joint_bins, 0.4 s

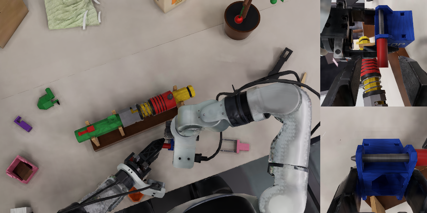R joints -93 -45 104 -19 5 9 50, 237 -41 53, 4 14 -99, 37 92 14, 40. L joints -43 71 -92 -28 37 8 23, 222 13 82, 46 -86 -23, -10 20 -97, 42. Camera 66 65 940, 28 -10 -96, -33 -94 0

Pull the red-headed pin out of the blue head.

128 128 128 128 128 128 128 0 127 128 128 130 127 127 128 120
